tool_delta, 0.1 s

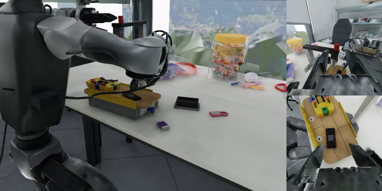R -7 265 710, -33 78 53, 82 -4 57, 62. L -103 57 776, 95 -1 -30, -30 -2 -95, 41. Camera 359, 0 38 92, 100 0 0

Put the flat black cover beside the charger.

R508494502503501499501 L500500500500500500501
